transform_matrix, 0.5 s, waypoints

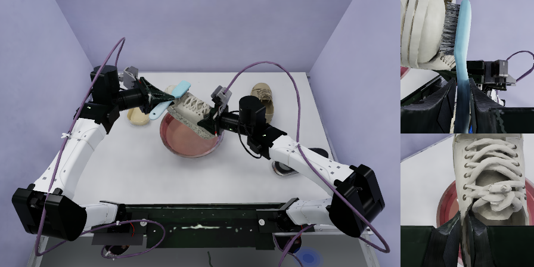R 297 7 232, 44 87 -21, 86 -48 -17, 6. L 326 107 318, 52 -79 -31, 13 -29 95, 17. Camera -111 12 849, 50 0 -86, 0 -100 0
right matrix: 0.251 0.862 0.440 0.297 0.109 -0.477 0.872 0.007 0.962 -0.172 -0.214 0.232; gripper: 0.006
left matrix: 0.844 0.126 0.521 0.326 0.533 -0.290 -0.795 0.107 0.051 0.949 -0.312 0.318; gripper: 0.017

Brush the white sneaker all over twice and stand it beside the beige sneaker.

right matrix: 0.245 0.860 0.449 0.297 0.104 -0.483 0.869 0.008 0.964 -0.167 -0.207 0.234; gripper: 0.000
left matrix: 0.859 0.270 0.435 0.306 0.497 -0.239 -0.834 0.074 -0.121 0.933 -0.339 0.306; gripper: 0.000
